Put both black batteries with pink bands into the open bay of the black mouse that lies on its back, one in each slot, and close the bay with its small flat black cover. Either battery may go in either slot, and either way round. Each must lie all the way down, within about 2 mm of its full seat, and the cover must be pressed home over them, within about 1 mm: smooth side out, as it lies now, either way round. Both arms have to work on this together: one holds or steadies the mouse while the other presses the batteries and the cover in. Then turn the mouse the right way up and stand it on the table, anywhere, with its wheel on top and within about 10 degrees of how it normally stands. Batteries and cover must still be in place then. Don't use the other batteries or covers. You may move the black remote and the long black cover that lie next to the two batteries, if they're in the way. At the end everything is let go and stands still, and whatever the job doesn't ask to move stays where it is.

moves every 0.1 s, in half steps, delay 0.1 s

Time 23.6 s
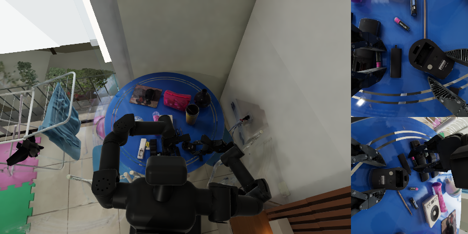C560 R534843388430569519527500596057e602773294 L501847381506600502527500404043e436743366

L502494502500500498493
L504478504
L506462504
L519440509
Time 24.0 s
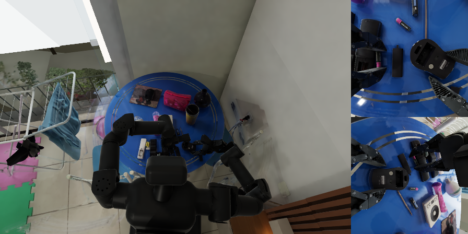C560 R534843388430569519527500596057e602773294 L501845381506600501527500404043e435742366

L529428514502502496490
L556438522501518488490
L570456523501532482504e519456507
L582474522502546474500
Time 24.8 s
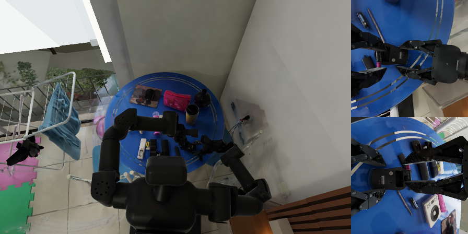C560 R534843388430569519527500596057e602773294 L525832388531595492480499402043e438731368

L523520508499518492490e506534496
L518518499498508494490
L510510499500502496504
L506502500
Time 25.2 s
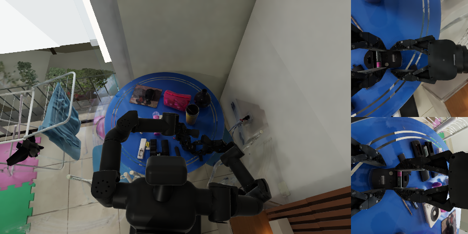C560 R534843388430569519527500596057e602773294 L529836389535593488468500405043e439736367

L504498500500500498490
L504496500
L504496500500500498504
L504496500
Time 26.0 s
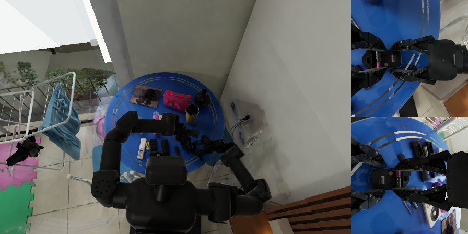C560 R534843388430569519527500596057e602773294 L529836389536593489468501405043e439736367

L502498500500500500490
hold
L500500498500500500504
hold
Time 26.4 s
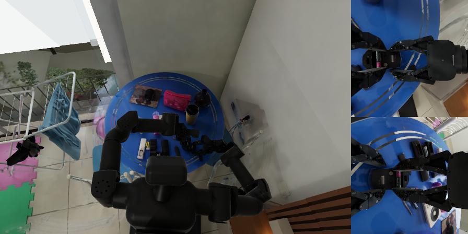C560 R534843388430569519527500596057e602773294 L530836389536593489468501405043e439736367

L498500500500500500490
hold
L498500500500498500504
hold
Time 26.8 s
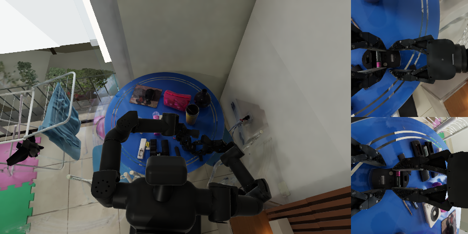C560 R534843388430569519527500596057e602773294 L530836389536593489468501405043e439736367

L500500500500500500490
hold
L500500500500500500504
hold
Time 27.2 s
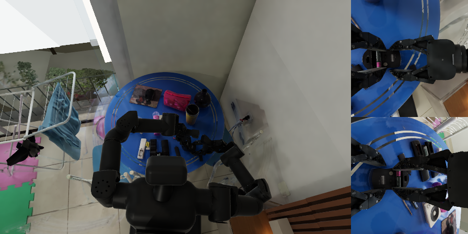C560 R534843388430569519527500596057e602773294 L529836389536593489469501405043e439736367

L500500500500500500514
L500500500500500500511
L500500500500500500507
hold
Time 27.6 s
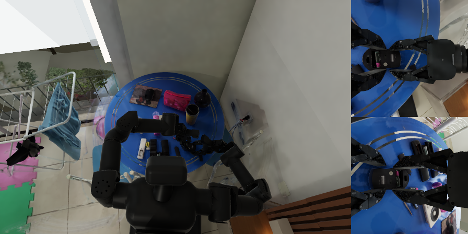C560 R534843388430569519527500596057e602773294 L529836389536593489469501405052e439736367

hold
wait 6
L500494500
L500488500
L494482504500490502500
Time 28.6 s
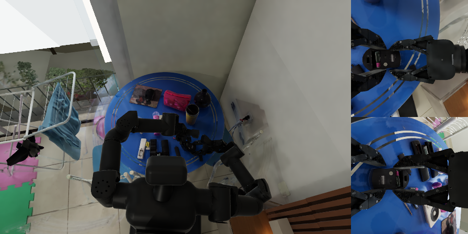C560 R534843388430569519527500596057e602773294 L529835389536593489469501405052e439736367

L491478509498480502500
L485482515496464504500
L478490522496452506500e490530495
L475496520495444508500e491546491
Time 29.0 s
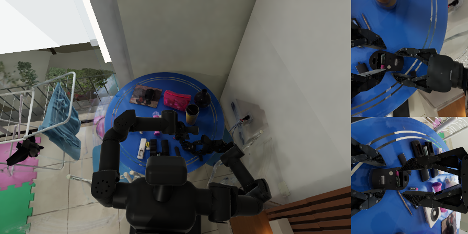C560 R534843388430569519527500596057e602773294 L526832393535594496489499401052e437736367

L477500516492438507500
L475498520494436506500
L475500520492438507500
L477500520490438505500
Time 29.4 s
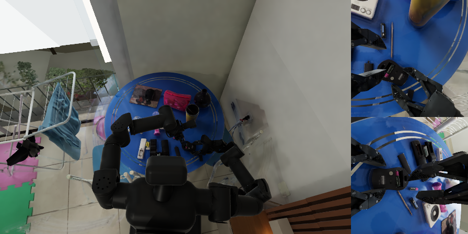C560 R534843388430569519527500596057e602773294 L519832398527596508534499406052e437746365

L475502520492436507500e507530489
L471504520492436507500e499520492
L464506529495436510500
L468510522492442507500
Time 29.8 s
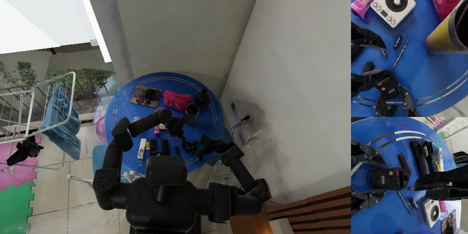C560 R534843388430569519527500596057e602773294 L514831404516597515573498432052e438753363

L475514516494450504500
L483530509496466504500
L492544501496480502500
L496540498498490502500
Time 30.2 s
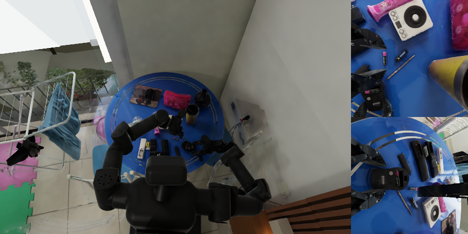C560 R534843388430569519527500596057e602773294 L509835407508598516591500458052e437757360

L500532496e504496502
L502518496e500490504
L494506502
L496502500
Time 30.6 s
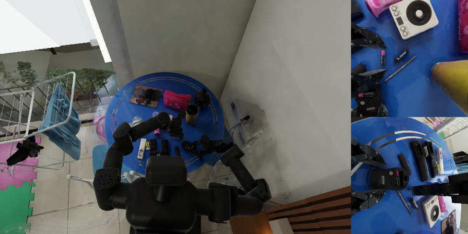C560 R534843388430569519527500596057e602773294 L509840407507598516592500461052e438758360

hold
hold
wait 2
L500504500
L500506504
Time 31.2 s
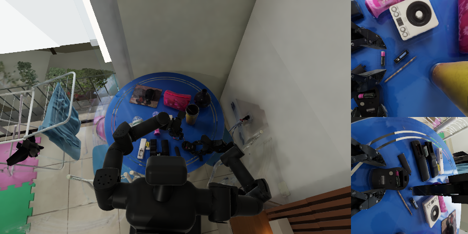C560 R534843388430569519527500596057e602773294 L509840407507598516592500461052e438758360

L498516504
L500524504
L500528500
L500530498
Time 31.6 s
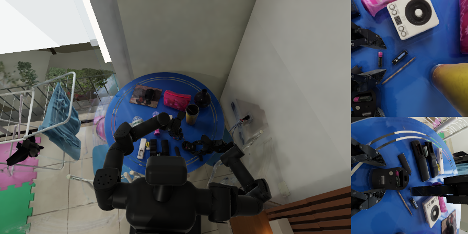C560 R534843388430569519527500596057e602773294 L509843408507598516592500461052e439758360

L500522498
L500514498
L502508500
L502504500e500492504
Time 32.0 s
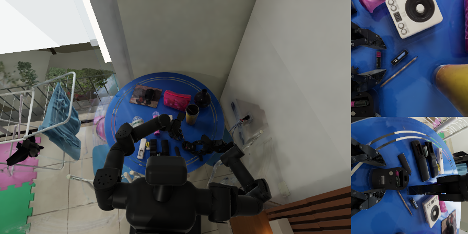C560 R534843388430569519527500596057e602773294 L509847408507598516592500461052e440759360

Le500492504
hold
hold
L498498500500502500483
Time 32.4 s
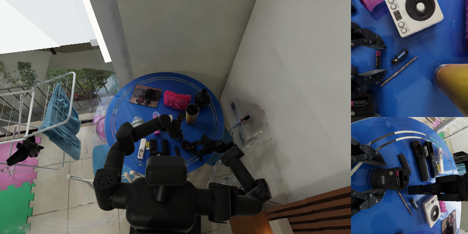C560 R534843388430569519527500596057e602773294 L509847408507599516592500461053e441758360

L498496500500502500483
L498496500500500500488
L498498500500500500493
L502498498500500500493
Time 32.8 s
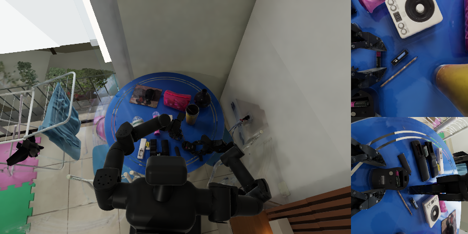C560 R534843388430569519527500596057e602773294 L508847408506599516592500460044e440758360

L502496498500500500493
L504480498
L504464498
L512442495500502498490
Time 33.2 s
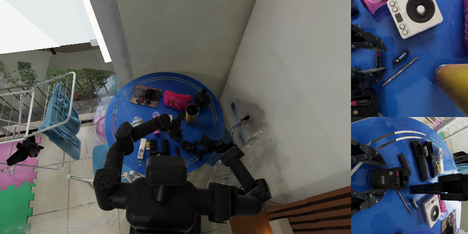C560 R534843388430569519527500596057e602773294 L508845407506599516592501461044e440757360

L517430489500504498490
L525440484502522494504
L529458480503538492500
L523478480506550494490
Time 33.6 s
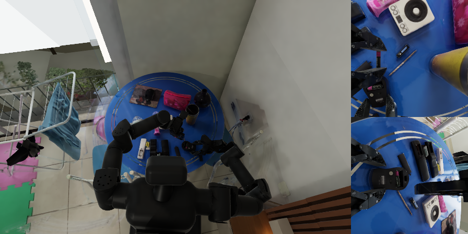C560 R534843388430569519527500596057e602773294 L512833404511598515587498451043e438754362

L522492478508560493490
L522496476507564491504
L526494474505566492500
L522494474508568493490e491452515
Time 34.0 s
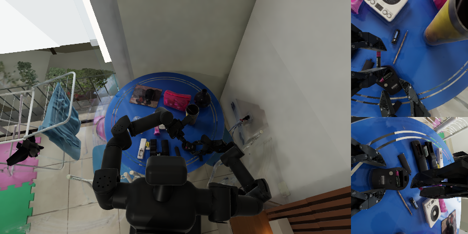C560 R534843388430569519527500596057e602773294 L518832399524596511557495418043e437748364

L524496474509570491490e485448515
L518498477510568493504
L516500475508566493500
L516502477506562494500
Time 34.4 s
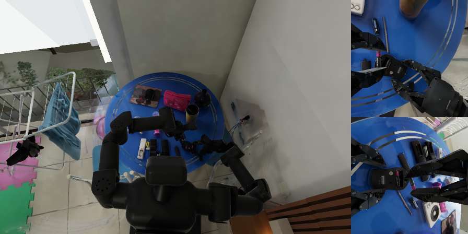C560 R534843388430569519527500596057e602773294 L524831394535594501510497401043e435740367

L511506479506556496500
L505516486506538498490
L503522490504522498490e502514498
L502520494500508500504e500522496
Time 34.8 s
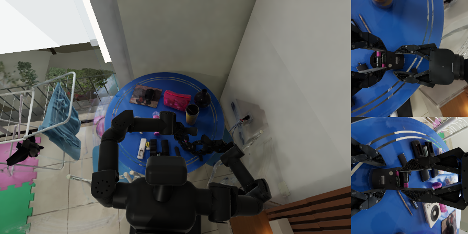C560 R534843388430569519527500596057e602773294 L526833391537593493476502403043e434736367

L502516496
L502506500500500500490
L504502498
L504500498500500500504
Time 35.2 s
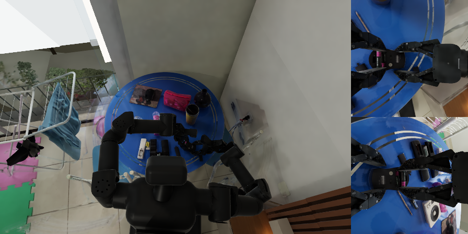C560 R534843388430569519527500596057e602773294 L526835390537593492474502403043e434738367

hold
L502500500500500500490
hold
L502500500500500500504
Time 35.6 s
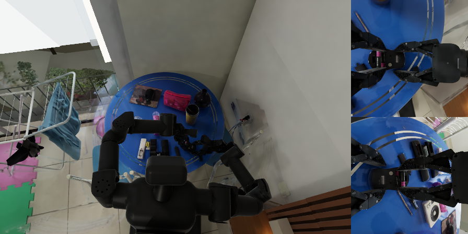C560 R534843388430569519527500596057e602773294 L526835390537593492474502403043e435738367

hold
L500500498500500500490
hold
L500500500500498500504
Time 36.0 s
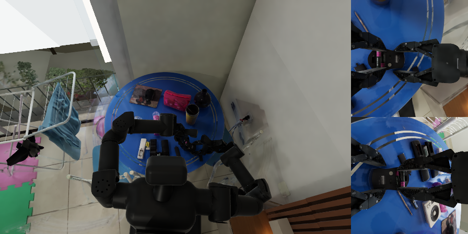C560 R534843388430569519527500596057e602773294 L527835390537593492474502403043e435739367

hold
L502500500500500498490
L500500500
L500500500500500500504
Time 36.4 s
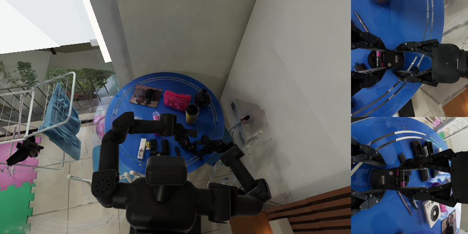C560 R534843388430569519527500596057e602773294 L527836390537593492475502403043e435739367

hold
L500498500500500500490
hold
L500500502500500500504
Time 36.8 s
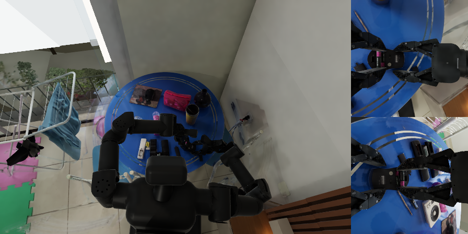C560 R534843388430569519527500596057e602773294 L527836390537593492475502403043e435739367

L500500500500500500514
L500500502500500500510
L500500500500500500507
hold
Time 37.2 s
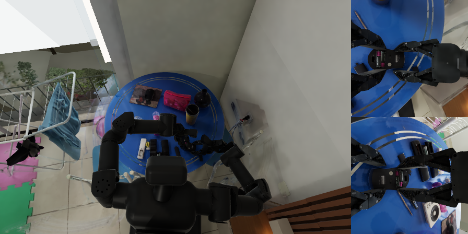C560 R534843388430569519527500596057e602773294 L527836390537593492475501403051e435739367

hold
hold
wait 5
L500496500500500500534
L500494500500500498534
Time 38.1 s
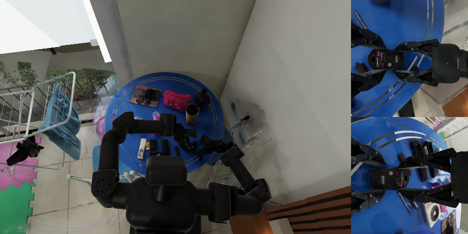C560 R534843388430569519527500596057e602773294 L527835390537593492475502403056e434739367

L500494500497500484525
L502494500492500469509
L496506500484500447500
L498510496479502429500
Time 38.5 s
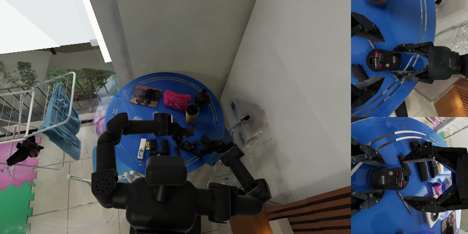C560 R534843388430569519527500596057e602773294 L529833390553584488473503404085e427743365

L486530499480498443500
L490538497485498457500
L500536498492498477500
L496546500496496494500
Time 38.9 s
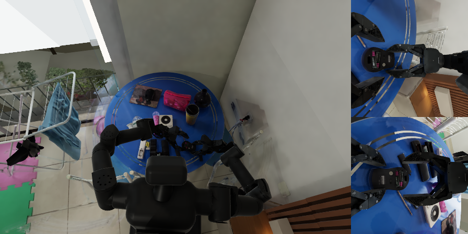C560 R534843388430569519527500596057e602773294 L528837390580556479474502404085e417759357

L506522498498500498467
L500516500500500500467
L500506500500500500474
L500504500500500500487
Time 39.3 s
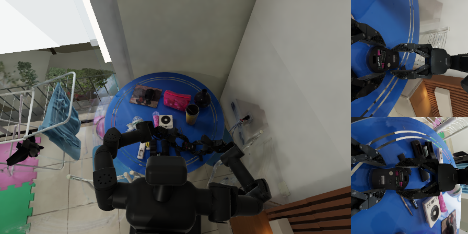C560 R534843388430569519527500596057e602773294 L528841390581554479474502403066e420763356

L500504500500500500487
L500504498500500500487
R500500498500500500521 L500504498
R500498498500500500521 L500504498
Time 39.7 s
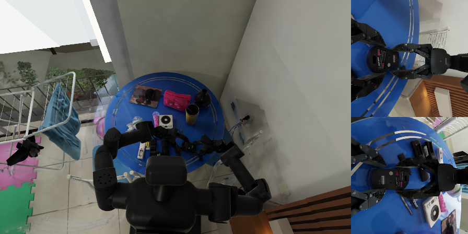C560 R534843388430569519527500596058e602773294 L528841390582554479474502403066e420763355

R504488498500500500517 L498504498
R510478499500500500507 L498504498
R516462499496508498500 L498504498
R518450497494514496500 L498504500
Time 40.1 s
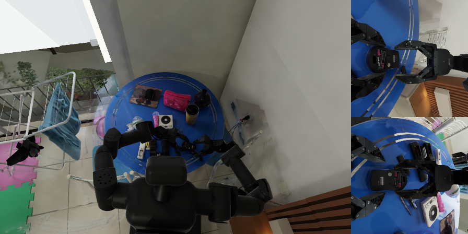C560 R535840387430569519528501596077e603772294 L529841390582554479474502403066e420763355

R512460499481536491489 L498504500
R506480504469554488489
R494484498479536493491 L498504498
R490484505475546492500 L498504498
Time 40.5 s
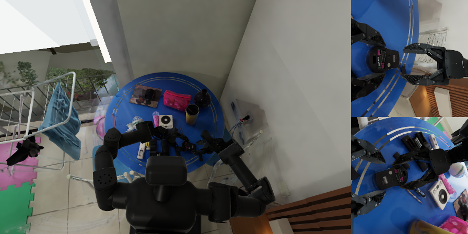C560 R537835386441577525552513584068e603772294 L529841390582554479474502403066e420763355

R499496508459572485500 L498504498
R483498509467558490500e411560569
R484482505467558490500e462502587
R500480506459572485500e479478590
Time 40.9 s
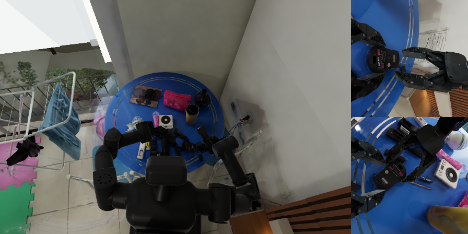C560 R535837386456586527579523557066e592780301 L529841390582554479474502403066e420763355

R508478505444594478500e494462589
R508474499428618475500e490462589
R525482492418628472500e484468585
R544502473403632469500e482466584
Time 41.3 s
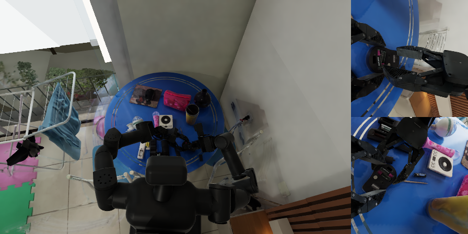C560 R529835392462587532590526535066e590779309 L529841390582554479474502403066e420763355

R557520452406608471500e489466571
R559534435416578472500e498466556
R548530442440546478500e501474538
R523512480481512489500
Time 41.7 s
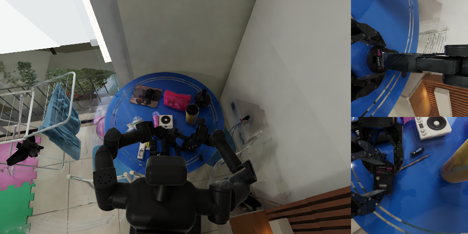C560 R533836388483598510596519478066e589775317 L529841390582554479474502403066e420763355

R506500502
R504498504
R504498502
hold
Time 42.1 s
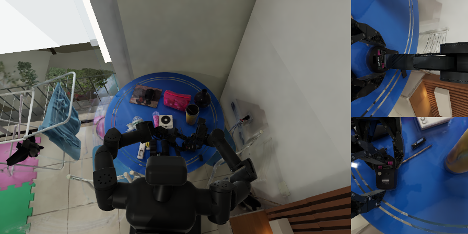C560 R535837387486599505596515475066e589774319 L529841390582554479474502403066e420763355

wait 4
R502502502
R502506502
R502514502502502498500
R502518502e521478507
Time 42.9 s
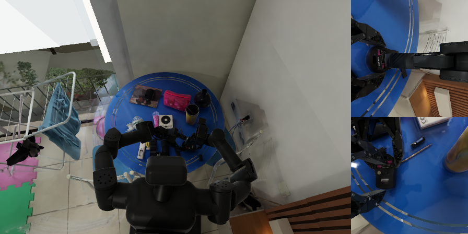C560 R535838388486599506596515475066e590773319 L529841390582554479474502403066e420763355

R498520498e523472510
R506518502
R502518500
R502522500
